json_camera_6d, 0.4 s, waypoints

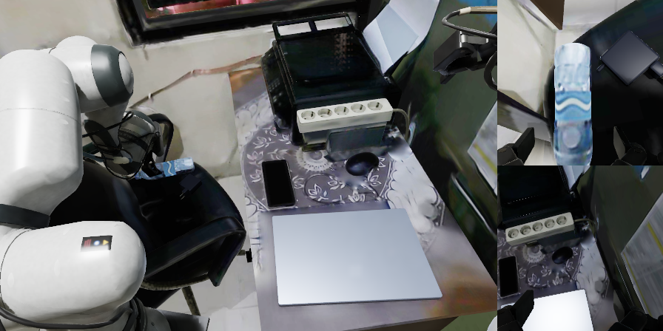R 333 -125 474, 15 19 97, 98 9 -17, 89. L -338 -9 1218, 26 39 89, 20 88 -44, 89. Camera 712, -9 -66 -75
{"right": {"position": [0.333, -0.125, 0.474], "rotation": [0.120, -0.978, 0.172, 0.981, 0.090, -0.174], "gripper": 0.089}, "left": {"position": [-0.338, -0.009, 1.218], "rotation": [0.946, -0.290, -0.147, 0.201, 0.876, -0.439], "gripper": 0.089}}

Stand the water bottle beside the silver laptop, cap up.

{"right": {"position": [0.333, -0.125, 0.474], "rotation": [0.120, -0.978, 0.172, 0.981, 0.090, -0.174], "gripper": 0.089}, "left": {"position": [-0.335, -0.006, 1.236], "rotation": [0.945, -0.299, -0.136, 0.215, 0.876, -0.432], "gripper": 0.089}}
